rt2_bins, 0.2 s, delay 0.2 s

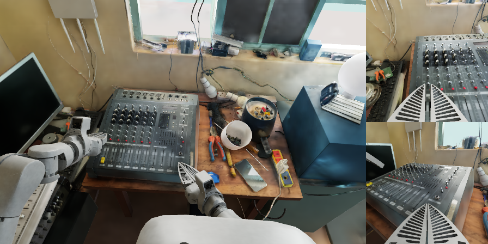R 458 43 117, 80 51 -30, 54 -84 0, 0. L 534 353 178, 76 -6 -65, -8 -100 0, 9. Camera 1 36 888, 66 1 -75, 5 -100 3

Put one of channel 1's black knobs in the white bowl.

0 128 128 128 128 128 128 255 150 129 131 129 134 132 205
